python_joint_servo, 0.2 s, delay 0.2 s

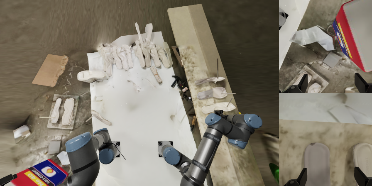R joints -124 -80 -107 -84 91 -137, 268 -584 276, 0 3 -100, 98 22 0, 87. L joints 23 -86 -69 -115 90 -104, -40 693 497, -1 0 -100, -59 81 0, 87. Camera 286 -2 1215, 21 0 -98, 0 -100 0
right.servo_j([-2.166, -1.394, -1.870, -1.466, 1.590, -2.393])
right.gripper.move(0.087)
left.servo_j([0.393, -1.507, -1.200, -2.010, 1.576, -1.811])
left.gripper.move(0.087)

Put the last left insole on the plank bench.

right.servo_j([-1.734, -1.141, -2.100, -1.419, 1.659, -2.353])
left.gripper.move(0.088)
